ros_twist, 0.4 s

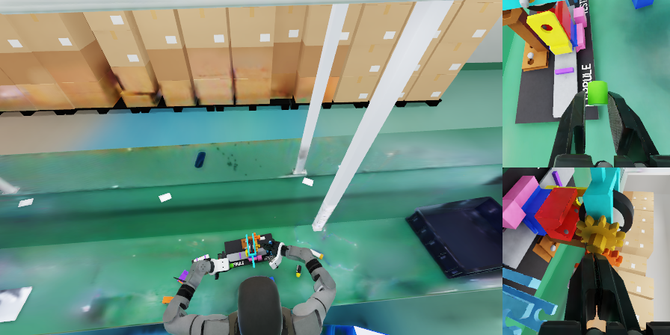R 332 -45 114, 41 85 -34, 13 31 94, 0. L 260 116 76, 19 -70 -69, -97 -5 -22, 18. Camera -47 25 1129, 66 -4 -75, -7 -100 -1

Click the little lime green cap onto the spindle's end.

right_twist: {linear: {x: 0.000, y: 0.000, z: 0.000}, angular: {x: 0.00, y: 0.00, z: 0.00}}
right_gripper: {position: 0.000}
left_twist: {linear: {x: 0.082, y: -0.074, z: 0.080}, angular: {x: 0.01, y: -0.41, z: 0.09}}
left_gripper: {position: 0.000}
